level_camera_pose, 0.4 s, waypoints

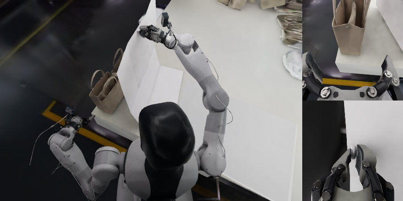R -60 629 772, -90 -10 42, -4 99 15, 8. L -423 1021 481, 34 28 90, 94 -2 -35, 126. Camera 1285, -1 88 48, 100 1 0
R485657443410490542496599515008 L394755370534528590594498465126

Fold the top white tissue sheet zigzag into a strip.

R483651445411483542489598517000
